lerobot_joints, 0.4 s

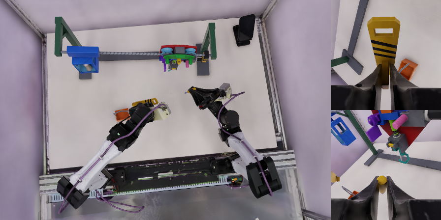R joints 15 70 22 59 -20 31, 332 -133 246, 80 58 18, 59 -66 -46, 13. L joints -47 76 71 -38 -14 35, 287 86 235, 65 -34 -68, -76 -35 -55, 10. Camera 40 21 1391, 19 -3 -98, -10 -99 1
{"right_j1.pos": 15.3, "right_j2.pos": 69.9, "right_j3.pos": 21.7, "right_j4.pos": 59.3, "right_j5.pos": -19.7, "right_j6.pos": 31.3, "right_grip.pos": 15, "left_j1.pos": -47.0, "left_j2.pos": 76.3, "left_j3.pos": 70.5, "left_j4.pos": -38.2, "left_j5.pos": -14.5, "left_j6.pos": 35.1, "left_grip.pos": 11}

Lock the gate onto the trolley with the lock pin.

{"right_j1.pos": 4.2, "right_j2.pos": 74.3, "right_j3.pos": 24.6, "right_j4.pos": 68.1, "right_j5.pos": -38.3, "right_j6.pos": 14.7, "right_grip.pos": 0, "left_j1.pos": -54.2, "left_j2.pos": 80.9, "left_j3.pos": 70.5, "left_j4.pos": -11.3, "left_j5.pos": -28.3, "left_j6.pos": 23.8, "left_grip.pos": 0}
